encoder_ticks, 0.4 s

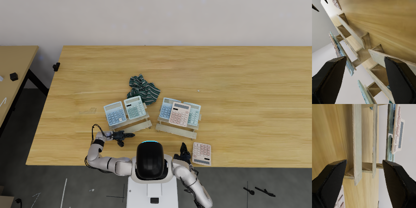R joints 62 -41 12 -39 -58 10 -17, 174 -188 91, 96 11 -25, 26 -7 96, 45. L joints -24 70 -39 10 90 -52 47, 246 143 94, 20 -87 -45, 31 49 -81, 46. Camera -166 -20 1192, 51 0 -86, 0 -100 0
2757,1581,2186,1601,1387,2167,1854,45,1770,2849,1603,2167,3071,1452,2581,46

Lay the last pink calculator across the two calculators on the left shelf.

2951,1569,2098,1603,1446,2162,1767,46,1792,2839,1596,2148,3095,1483,2664,46
